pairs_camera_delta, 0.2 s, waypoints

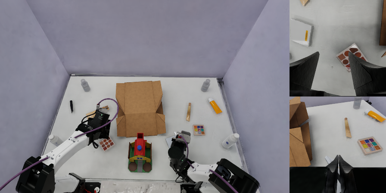R 193 207 931, 26 -73 63, 96 23 -14, 0. L -261 203 960, -17 1 99, 98 14 16, 66. Camera 980, -1 -56 -83

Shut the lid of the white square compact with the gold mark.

R: position x=-22 y=+16 z=+8 rotation rx=-1.8 ry=-0.5 rz=-1.6 | L: position x=-44 y=-32 z=+10 rotation rx=-15.9 ry=+2.2 rz=+8.0 grip=+19
